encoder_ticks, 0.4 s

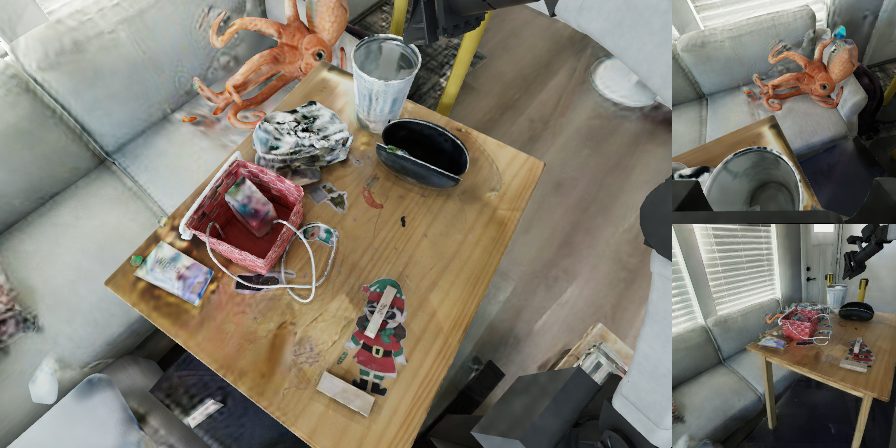R joints -24 128 123 -33 -17 -6, 558 -201 179, 81 -5 -59, -13 -99 -9, 44. Camera 255 230 545, 34 -30 -89, -65 -76 1
1773,3499,3450,1667,1860,1982,44

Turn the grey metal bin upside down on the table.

1766,3501,3434,1687,1862,1999,44
